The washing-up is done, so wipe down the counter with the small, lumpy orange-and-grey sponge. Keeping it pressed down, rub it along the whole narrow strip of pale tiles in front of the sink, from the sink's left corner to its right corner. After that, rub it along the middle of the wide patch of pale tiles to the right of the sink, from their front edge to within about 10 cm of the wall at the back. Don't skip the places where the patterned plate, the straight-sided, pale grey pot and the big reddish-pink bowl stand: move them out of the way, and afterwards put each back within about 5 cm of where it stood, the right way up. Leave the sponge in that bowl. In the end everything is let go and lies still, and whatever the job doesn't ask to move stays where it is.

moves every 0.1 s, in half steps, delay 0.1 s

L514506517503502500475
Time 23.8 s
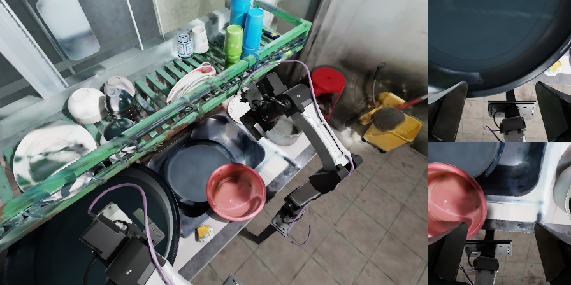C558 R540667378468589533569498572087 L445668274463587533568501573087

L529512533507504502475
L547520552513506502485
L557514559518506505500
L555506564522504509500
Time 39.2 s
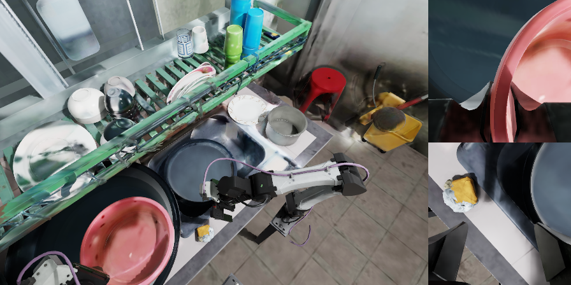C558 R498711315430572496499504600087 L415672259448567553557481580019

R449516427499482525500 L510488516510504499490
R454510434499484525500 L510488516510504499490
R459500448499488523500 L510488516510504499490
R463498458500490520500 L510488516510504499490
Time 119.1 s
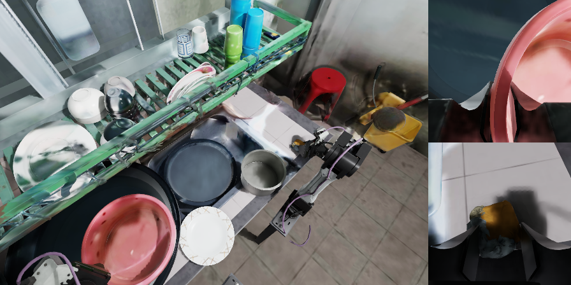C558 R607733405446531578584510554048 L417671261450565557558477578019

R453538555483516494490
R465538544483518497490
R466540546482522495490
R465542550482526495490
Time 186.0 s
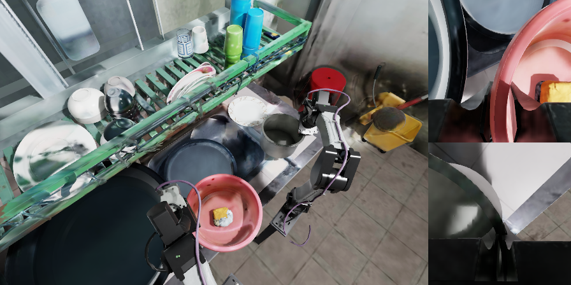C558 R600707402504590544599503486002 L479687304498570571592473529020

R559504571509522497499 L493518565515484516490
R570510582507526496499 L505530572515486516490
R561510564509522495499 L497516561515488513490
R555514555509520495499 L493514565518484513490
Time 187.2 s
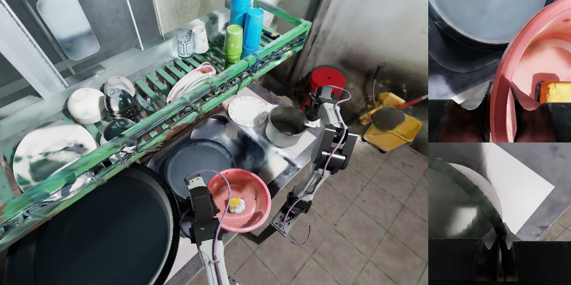C558 R611715418510589545596503472002 L494711320493572569591477533020

R528552509503510497499 L491538566522482509490
R527556505500508497499 L487530562524484510490
R527554505502508496499 L483516558525486509490
R525550509503508497499 L483510555525488509490
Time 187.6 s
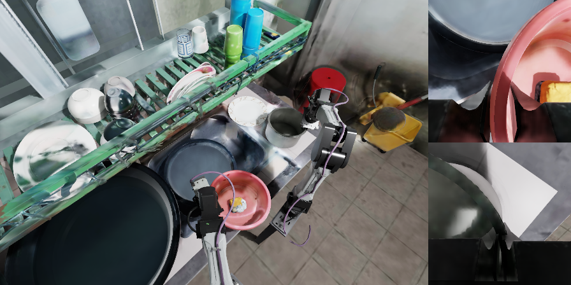C558 R612721418510589544596503471002 L496722323491573568591478536020

R527532511504508496499 L483508549524488510490
R524522508503508497499 L483508543522490509490
R524520502500508497499 L482508539520490509490
R523522501500508497499 L482510534517492509490
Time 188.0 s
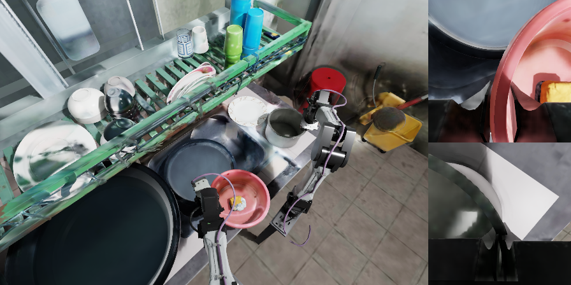C558 R612722420511588546596503471002 L496726326490570570590476536020

R523520501500508497499 L482512528514492509490
R523522501500508497499 L482514522512492510490
R523522501500508497499 L483518517511492509490
R523522501500508497499 L483520514508494509490
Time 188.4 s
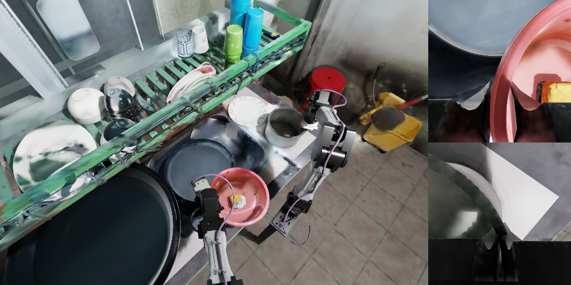C558 R612722420511588547596503471003 L496728328490568573590475536020

R523520501500508497499 L484518512505494509490
R523522501500508497499 L484510512504494510490
R521520499497508497499 L483504511504494510490
R517520498497506497499 L483504511504494510490
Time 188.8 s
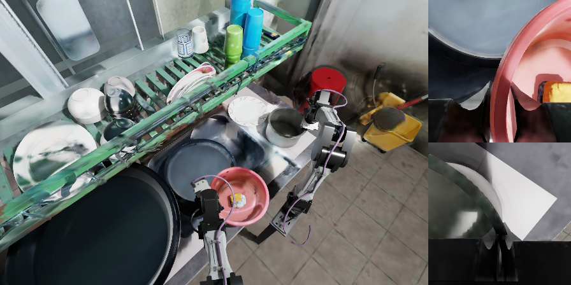C558 R613723420512587547596503471003 L496729329490567574590474536020

R516520496496506498499 L483504511504494510490
R516520496496506498499 L483504511504494510490
R516520496496506498499 L483504511504494510490
R516520496496506498499 L483504511504494510490
R516520496496506498499 L483504511504494510490
R514520495496506498499 L484502510504494510490
R511518495496504498499 L486502505503494509490
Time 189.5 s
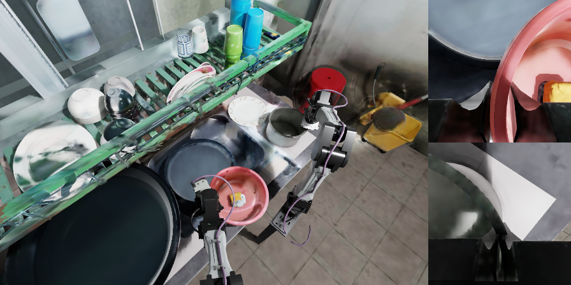C558 R614723421512587548595504470002 L496729329488566574590475536020

R509518495 L487504501501496507490
R507518493 L489504500501496504490
R509518495 L490504498
R509518495 L490504498
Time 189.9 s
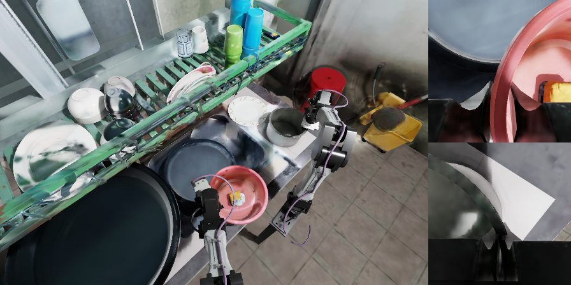C558 R614723421512587548595504469002 L495729330487565575590475537020

R509518495 L490502498
R507518493 L490504498
R507518493 L490504498
R507518493 L490504498
R506518494 L490504498
R506518494 L490504498
R506518494 L493504498
R504518493 L493504498
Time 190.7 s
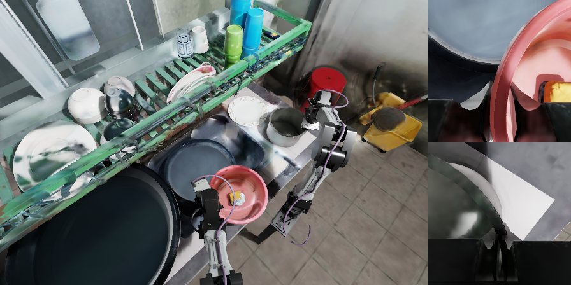C558 R614723421512587548595504469003 L495729330487565575590475537019

R504518493 L494504497
R503518492 L494504497
R503518492 L494504497
R503518492494500500499 L494504497
R503518492494500500499 L494504497
R502518490493500498499 L497504497
R502518490493500498499 L497504497
R502518490494500500499 L497504497
R502518490493500498540 L494502497497498503540
R502518490493500498540 L494502497497498503540
R500514489493500498540 L497502497499500501537
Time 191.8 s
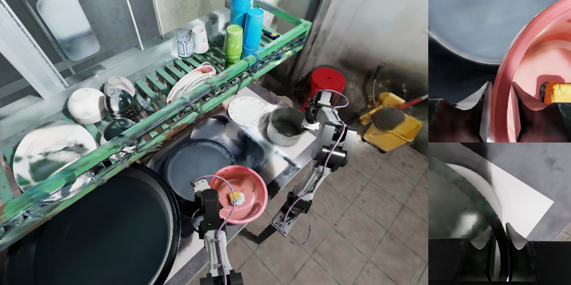C558 R615724421513587548595504468026 L494729330485564575589476538041

R497500489496500498516 L501500499500502500506
R498472486497498497511 L504484496
R496450482 L507468496
R492408474 L509436489
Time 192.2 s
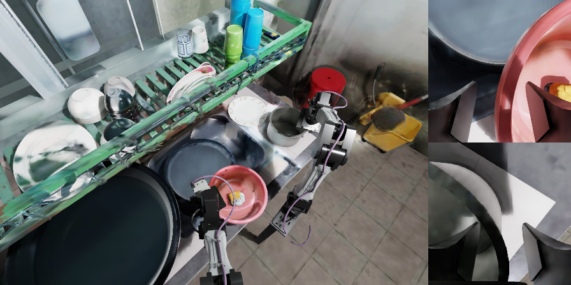C558 R615725421512588547595504468055 L494730330484565574589477539062

R491364467 L510406485
R488346462 L514376486
R484348452 L516368485
R482378440 L518390478
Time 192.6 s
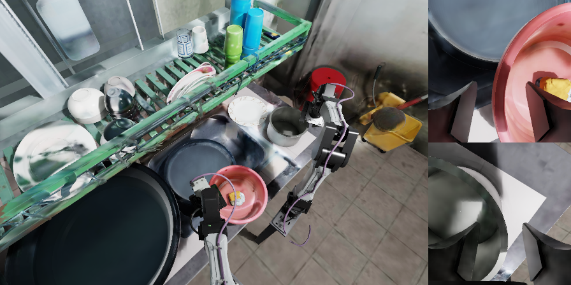C558 R615711422513586549595504468055 L494719328483564575589478539062

R480404433492498500500 L519414471494504497500
R477416417489498500500 L518428464493504496500
R474412406492498500500 L519430459494504497500
R477416415 L518430458
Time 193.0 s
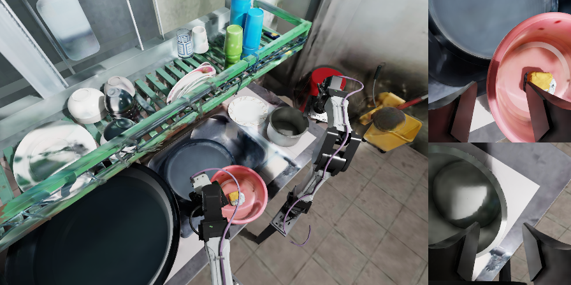C558 R614700417512587547594504468055 L495708325483565574590478539062

R479426429 L518434458
R482444443 L517442462
R483458450 L515450466
R486460453 L515452472
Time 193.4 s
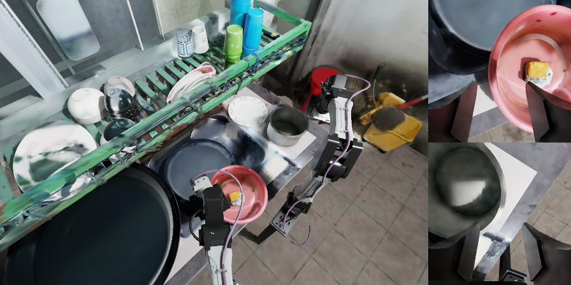C558 R613694411513587547594504467055 L496703320483566573590479539062

R487460457 L513456482504502496500
R488460462 L512454483507502496500
R490460466 L513452485507502496500
R488464467 L513448482507502496500
